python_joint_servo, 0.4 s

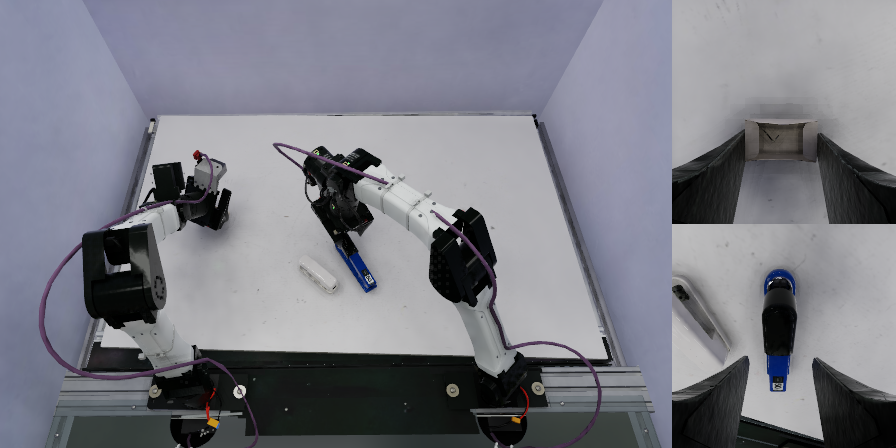R joints 42 126 117 -70 2 11, 322 -8 93, 16 10 -98, 52 -85 0, 54. L joints 9 103 58 -6 24 26, 424 319 38, 64 -30 -70, -44 -90 -1, 54. Camera -157 10 951, 51 1 -86, -1 -100 -1
right.servo_j([0.734, 2.207, 2.040, -1.213, 0.034, 0.192])
right.gripper.move(0.054)
left.servo_j([0.164, 1.797, 1.014, -0.096, 0.412, 0.455])
left.gripper.move(0.054)

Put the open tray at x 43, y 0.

right.servo_j([0.737, 2.203, 1.977, -1.153, 0.036, 0.202])
right.gripper.move(0.053)
left.servo_j([0.164, 1.831, 1.004, -0.087, 0.421, 0.460])
left.gripper.move(0.043)
